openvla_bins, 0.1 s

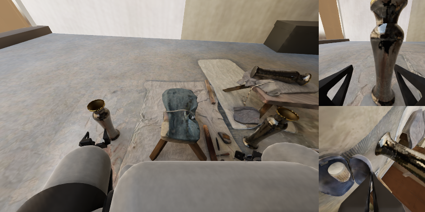R 583 303 658, 60 4 80, 16 -99 -7, 3. L -359 150 636, -22 -81 54, 97 -16 16, 90. Base. Camera 731, 1 -70 -71

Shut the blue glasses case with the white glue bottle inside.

130 123 128 137 131 124 0 128 128 128 128 128 128 254 128 128 128
